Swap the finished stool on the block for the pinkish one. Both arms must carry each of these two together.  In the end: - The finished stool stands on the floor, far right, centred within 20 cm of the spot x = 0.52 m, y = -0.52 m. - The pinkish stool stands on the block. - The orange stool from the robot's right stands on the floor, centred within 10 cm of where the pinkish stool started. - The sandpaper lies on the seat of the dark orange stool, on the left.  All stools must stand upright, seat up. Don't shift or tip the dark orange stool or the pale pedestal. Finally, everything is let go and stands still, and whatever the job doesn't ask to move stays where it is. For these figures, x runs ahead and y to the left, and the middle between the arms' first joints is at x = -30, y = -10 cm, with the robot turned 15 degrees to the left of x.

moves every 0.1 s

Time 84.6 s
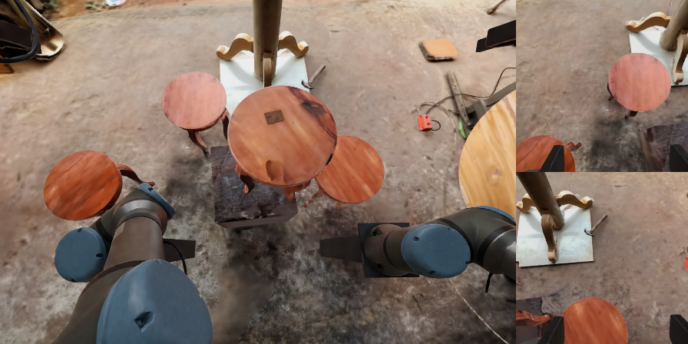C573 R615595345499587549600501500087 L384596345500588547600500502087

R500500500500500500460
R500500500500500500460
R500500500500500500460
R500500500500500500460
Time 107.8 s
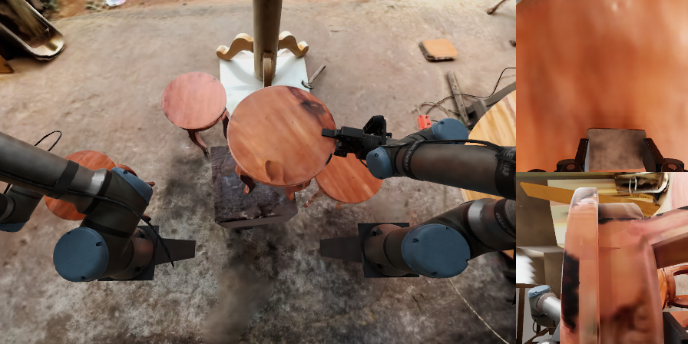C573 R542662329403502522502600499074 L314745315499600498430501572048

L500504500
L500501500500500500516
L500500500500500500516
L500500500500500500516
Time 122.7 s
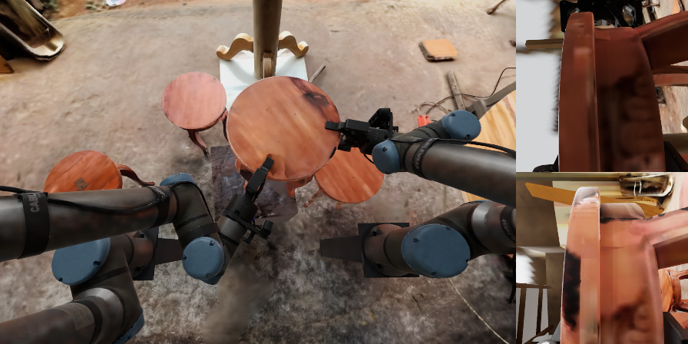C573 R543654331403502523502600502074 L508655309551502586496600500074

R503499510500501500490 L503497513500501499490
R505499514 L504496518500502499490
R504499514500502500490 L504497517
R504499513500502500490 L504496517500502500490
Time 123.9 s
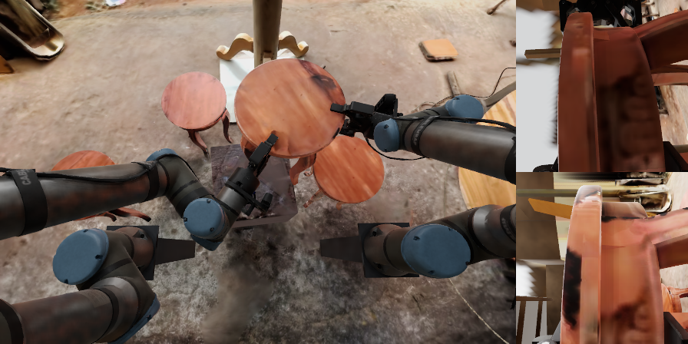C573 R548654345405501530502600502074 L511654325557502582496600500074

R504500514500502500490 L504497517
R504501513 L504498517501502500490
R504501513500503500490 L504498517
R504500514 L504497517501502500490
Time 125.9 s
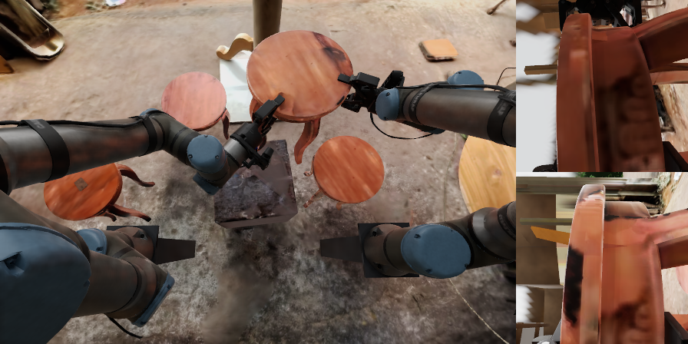C573 R555654369409501541502600502074 L517654354566502575496600501074

R504501514500502500490 L504498517
R504500514 L504498517501502500490
R505501513500502500490 L504499517
R505502514 L505499517500502500490
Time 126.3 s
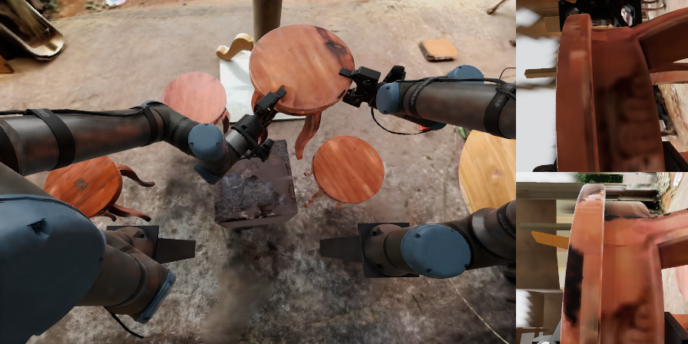C573 R557654374410501543503600502074 L518654360568502573495600501074

R505503513500503500490 L505500516500502500490
R505502514 L504500517500503500490
R505502513500503500490 L505500516
R505502514 L505500517501503500490
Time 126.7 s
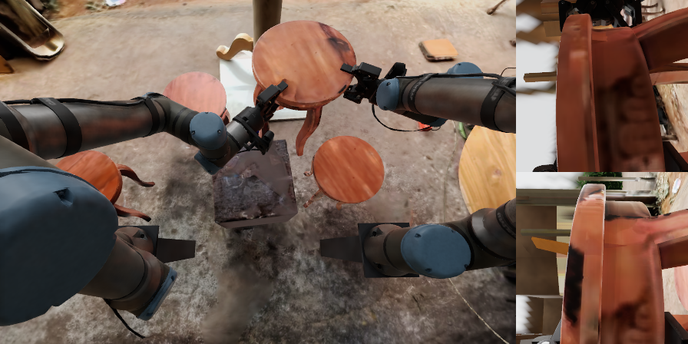C573 R559654379411501546503600502074 L520655366570502572495600501074

R505502513500502500490 L504500516
R505503513500502500490 L505501516501503500490
R506505512 L506502515
R507505512500503500490 L507503516500503500490
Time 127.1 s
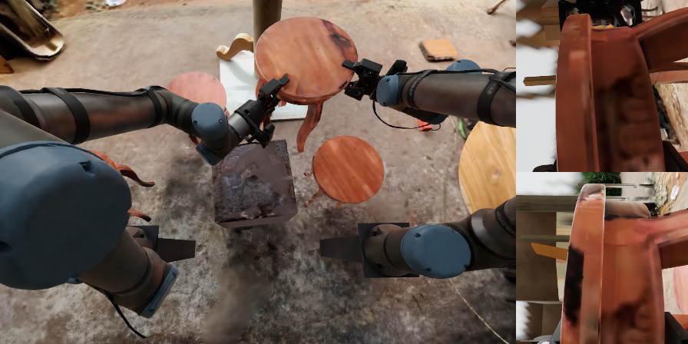C573 R561656383412501548503600502074 L521656371572502570495600502074

R507505512 L507503515
R507505512500503499490 L506503515501503500490
R506505512 L506504515
R506505511500502500490 L506503515501503500490
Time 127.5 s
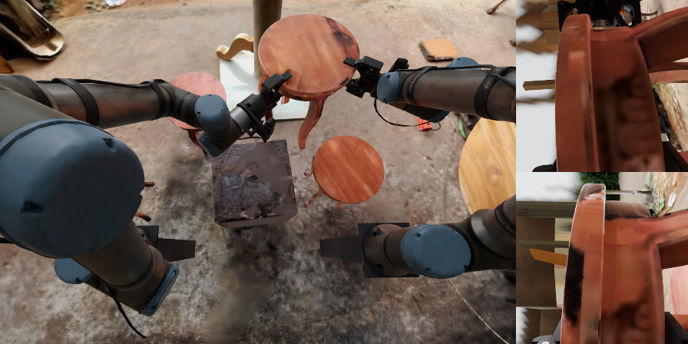C573 R563657387414502550504600502074 L523658376574502568495600502074

R507507511500502500490 L507504514
R508508509500503500490 L507506513500503500490
R509509509 L508507512
R509509509501503500490 L508507512500503500490
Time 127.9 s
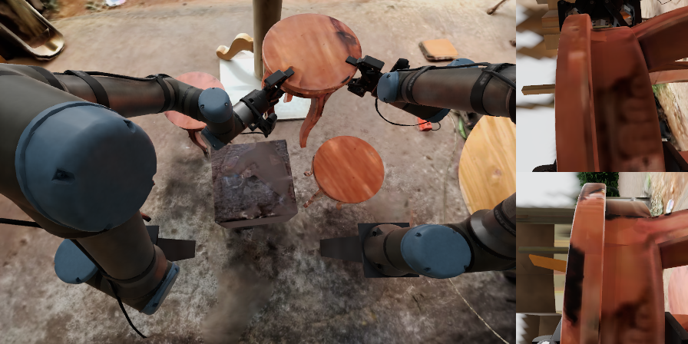C573 R566660390415502553504600502074 L526661381576502565495600502074

R508509509 L508508512501503500490
R509509509501503500490 L508507513501503500490
R508509508 L507507511
R508509507500503500490 L507507510500502500490
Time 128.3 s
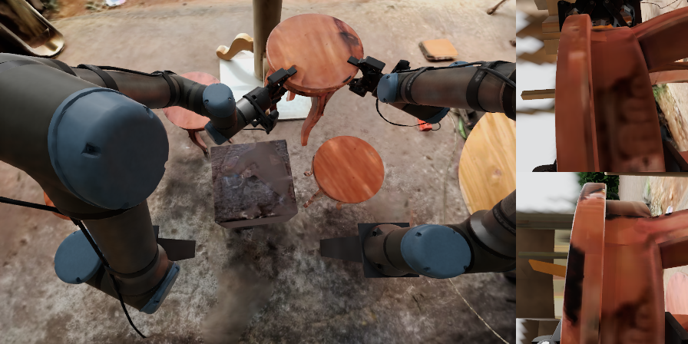C573 R569663393417502555504600502074 L529664385578502563495600503074

R508510507 L508509510
R509511506500503500490 L509510510500503500490
R509512506 L509510509
R509511506501503500490 L509510509501503500490
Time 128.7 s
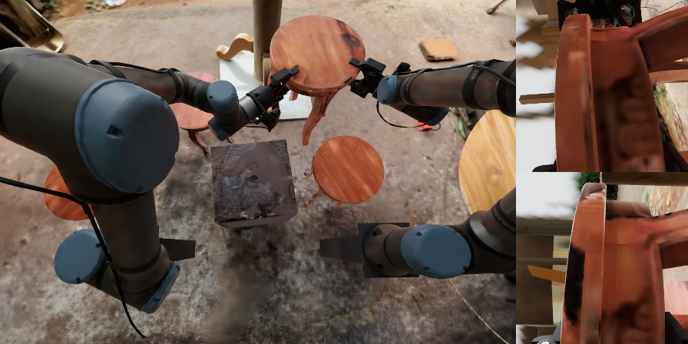C573 R572667395418502558504600502074 L532668388579502561495600502074

R509512506 L509510509
R508510505 L508508508501503500490
R508511504500502500490 L508509507
R509511504 L508509507500503500490
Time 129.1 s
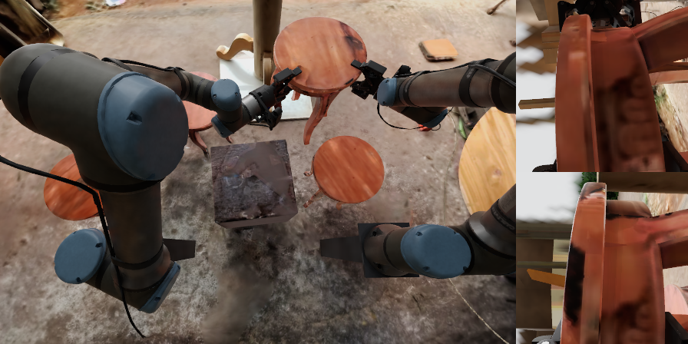C573 R575671397420502560504600502074 L534671391581502559495600503074

R509512504500503500490 L509511508
R509512504 L509511507500503500490
R509512504500503500490 L509511508
R509513504 L509512507501503500490
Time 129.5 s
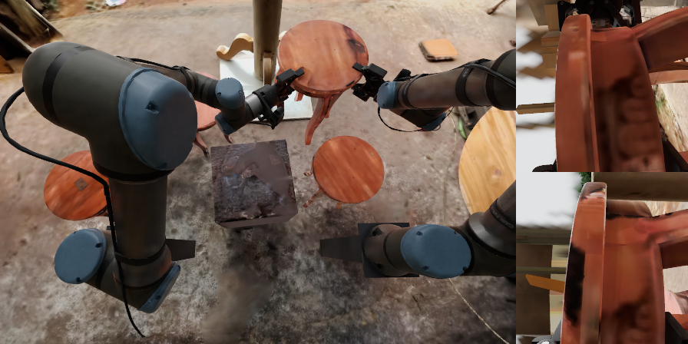C573 R578675398422502562504600502074 L537676393583502556495600503074

R508511504500502500490 L508510506
R508511503500502500490 L508510505
R509511504 L508510506500502500490
R510513504501503500490 L510511507
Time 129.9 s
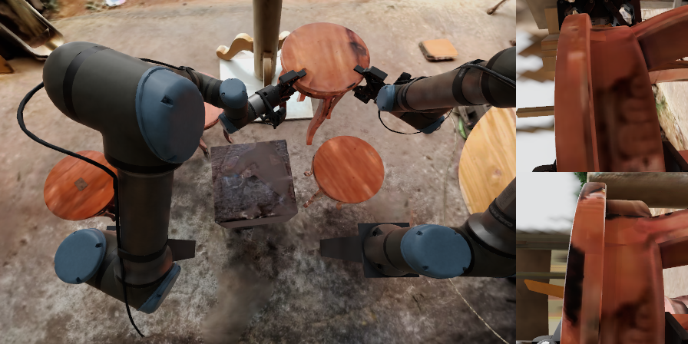C573 R581680399423502564504600502074 L540680395584502554495600504074

R510513504 L510511507500503500490
R509512504500503500490 L509511508
R509513504 L509511507501503500490
R508511504500502500490 L508510506
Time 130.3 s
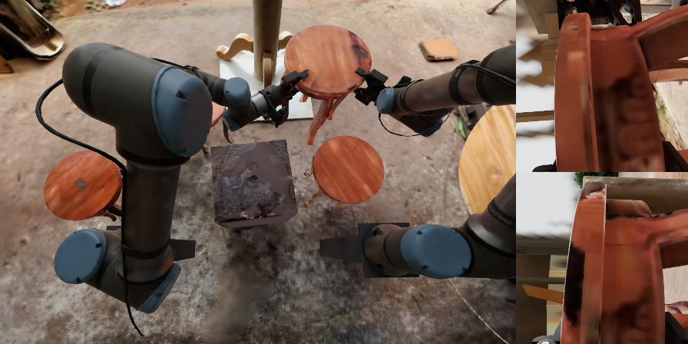C573 R585684401425502566504600502074 L543684398585502552495600504074

R508511504501502500490 L509510505501503500490
R509511504501503500490 L509510507
R510513504 L509511507500503500490
R509513504500502499490 L509511507
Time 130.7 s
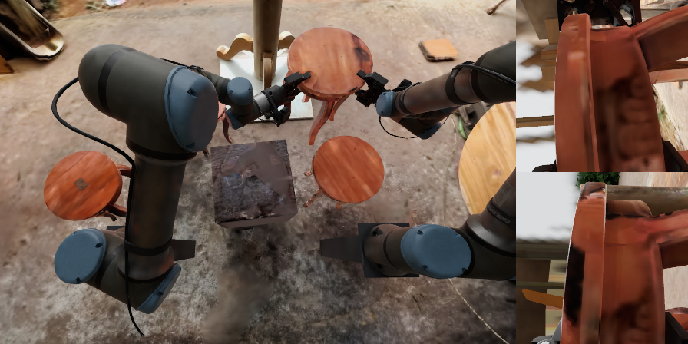C573 R588688402427501568504600502074 L546688400587502550495600504074

R509512504500502499490 L509511507500503500490
R509512504500503500490 L509511508
R509511503 L509510506
R509511504500502500490 L508510506500502500490
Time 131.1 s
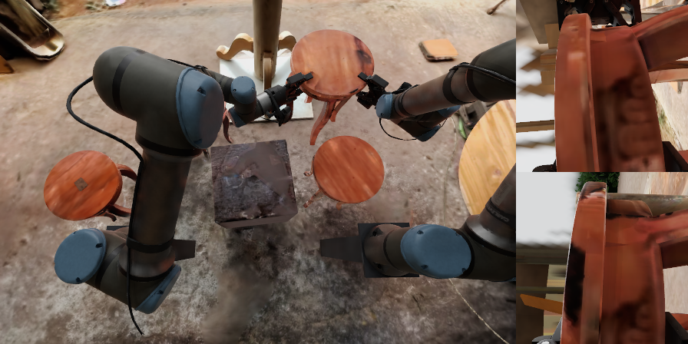C573 R590692403429501570504600502074 L549692402588502548495600505074

R509512503 L509511506
R509513504500502500490 L509512506500503500490
R509513504500503500490 L509512506
R510512504500503500490 L509511506501502500490
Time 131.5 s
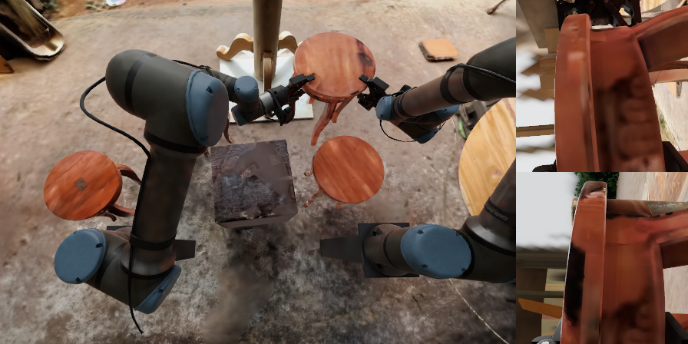C573 R594697404430502572505600502074 L552697405589502545495600505074

R510513504 L510512506501502500490
R509511504501502500490 L509510505
R509512503 L509510505500502500490
R509511503500502500490 L509510505
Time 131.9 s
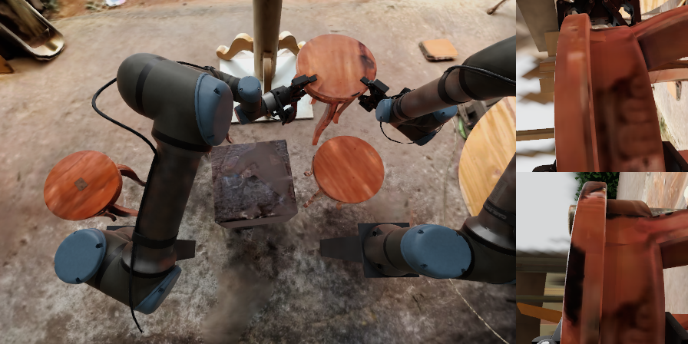C573 R597701405432502573505600502074 L555701406590502543496600505074

R511513503500502500490 L511512505500502500490
R510513503 L510512505500502500490
R510513502501502500490 L510512505
R510513503500502500490 L510512505500502500490
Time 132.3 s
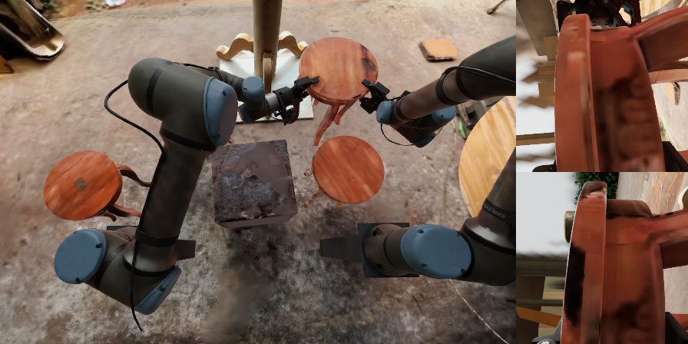C573 R600705406433502575505600502074 L559706408591502541496600505074

R509511502 L509510505
R509512503500502499490 L509511504501502500490
R510512502 L510511503
R511513502 L511512503501502500490
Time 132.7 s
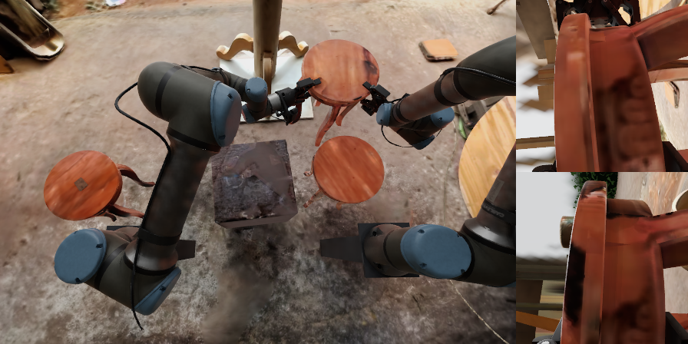C573 R603709407435502576506600502074 L562710410592502540496600506075

R511513502500502500490 L511511503
R511513502 L511512504500502500490
R511513502 L511512504
R510511502501501500490 L510510503
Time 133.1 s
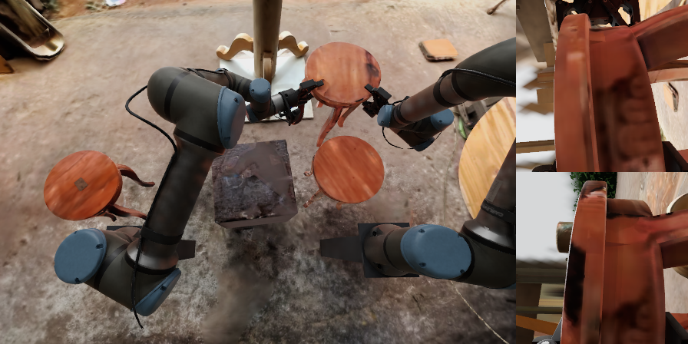C573 R607713407436502577506600502074 L566714411592502538496600506075

R509511501 L509510502500501500490
R510512501501502500490 L510510502
R511513501 L511512502500502500490
R511513501 L511512502
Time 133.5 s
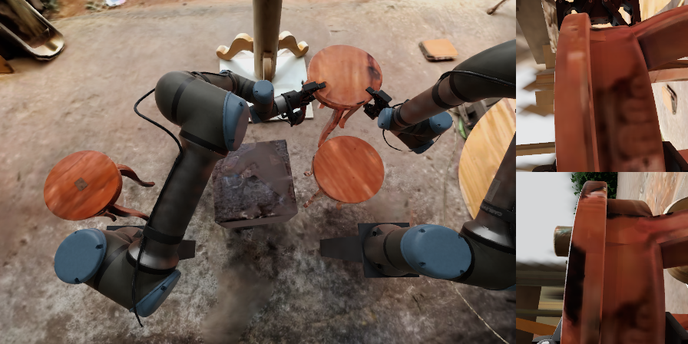C573 R610718407437502578505600502074 L569718411593502537496600506075

R511513502 L511512502
R511513501500501500490 L511512502501501500490
R510511501 L510510502
R510511500 L510510502
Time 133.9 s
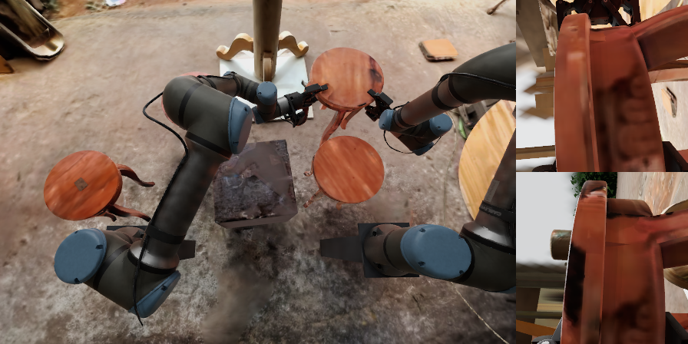C573 R614722408438502578506600502074 L573723412593502536496600506075

R511512500500501500490 L510511501
R512514500 L511512501500501500490
R511513500 L511512501
R512513501500501500490 L511512501
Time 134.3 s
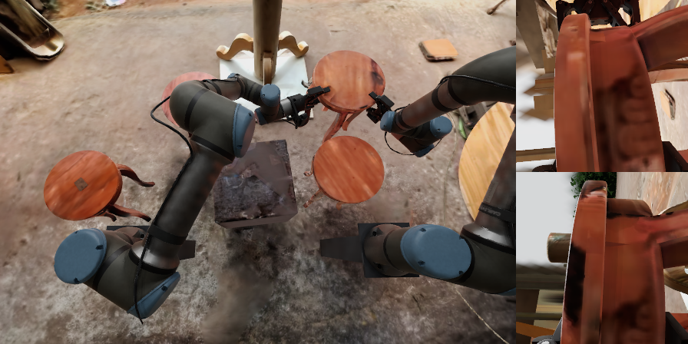C573 R618727408438502579506600502074 L577727413594502535496600506075

R512513500 L511512501501501500490
R510511500500502500490 L510510501
R510511500 L510510501
R511512500 L510511500
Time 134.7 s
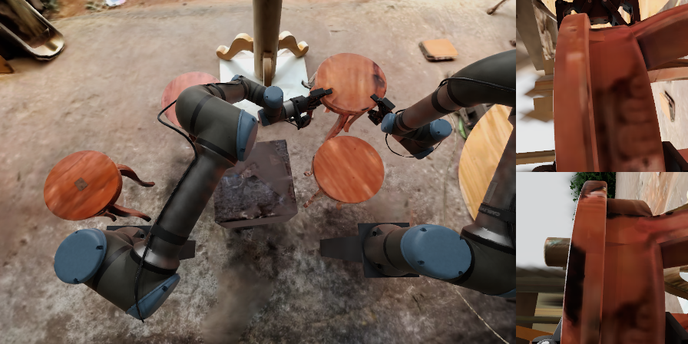C573 R621731408440502580506600502074 L580731413594501534496600507075

R512514500 L512513500500501500490
R512513500 L512512500
R512513500501501499490 L512512501
R511513500 L511512500
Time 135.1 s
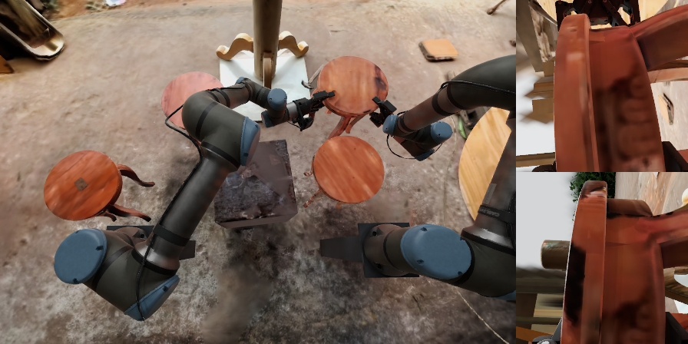C573 R625735408440502580506600502074 L584736413594502533496600507075

R510512500 L510511501500501500490
R509512501 L509510501
R510512500500501500490 L509511501
R510514500 L509513500
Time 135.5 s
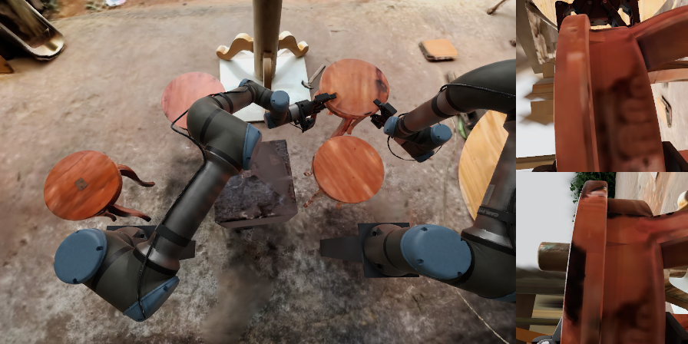C573 R628740408440502580506600502074 L587740414595502533496600507075

R510514500 L510513501
R510515500 L510513501500501500490
R510514499500501500490 L510513501
R509513499 L508511500
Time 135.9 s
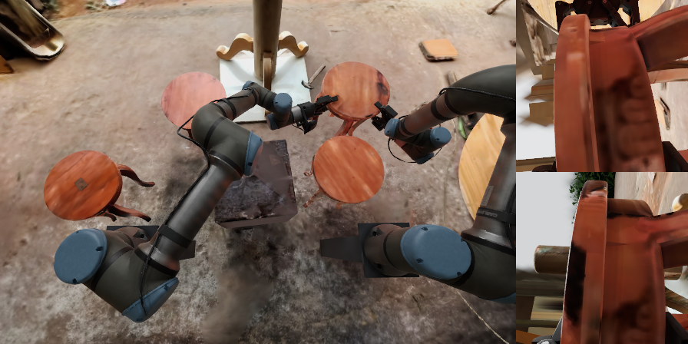C573 R631745408441502581506600502074 L591745414595502532496600507075

R506513500 L505512500
R503515500 L503514500
R502517500 L502516500
R502515500 L502514500
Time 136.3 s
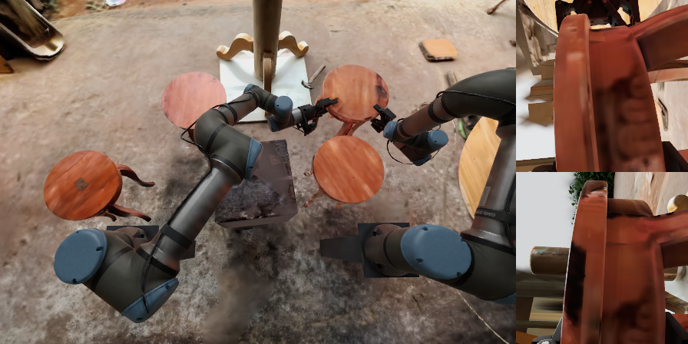C573 R632749407441502581506600502074 L592750414595502532496600507075

R502513500 L501512500
R501511500 L501509500
R501507500 L500506500
R501503500
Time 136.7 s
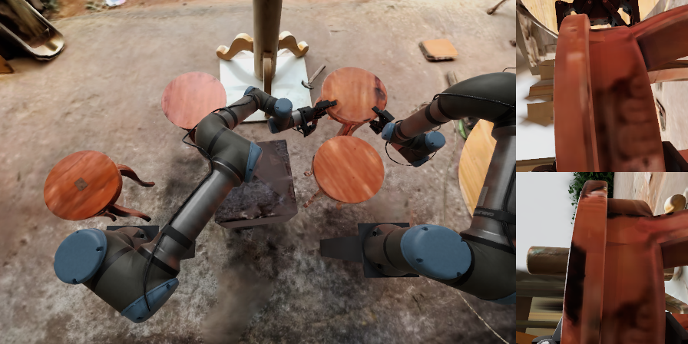C573 R633753407441502581506600502074 L592753414595502532496600507075

R501500500500501500514 L500499500500501500514
R501500500500501500514 L500499500500501500513
R501500500500501500514 L501499500500500500513
R500500500500500500508 L500499502501499500510
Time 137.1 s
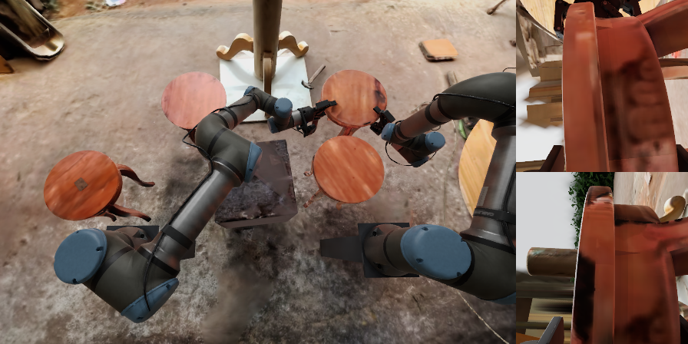C573 R633753407442502581506600502088 L592754414595502531496600507087

hold
hold
hold
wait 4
R500503500498500503500 L500502500495500498500
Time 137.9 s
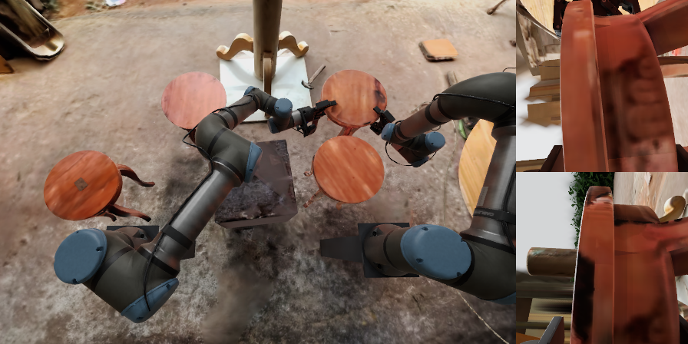C573 R633753407442502581506600502087 L592754414595502532496600507087

R500506500496500506500 L500505500491500497500
R504506495496500505500 L494505498492500497500
R507505489498500503500 L488505495496500499500
R510503485 L483503494
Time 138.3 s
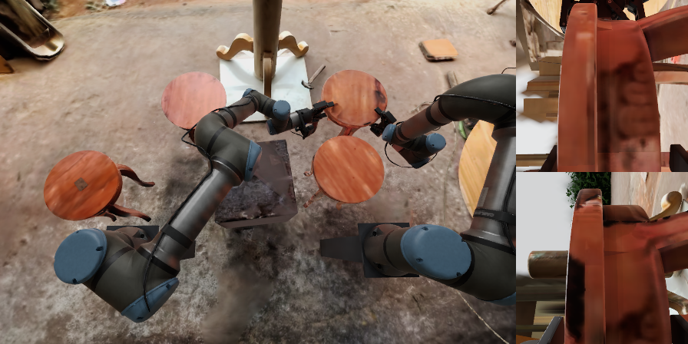C573 R634754406441502581501600499087 L590756412595502531499600499087

R510502485 L484498497
R508503486 L486499498
R509502486 L486498498
R509502487 L485497497
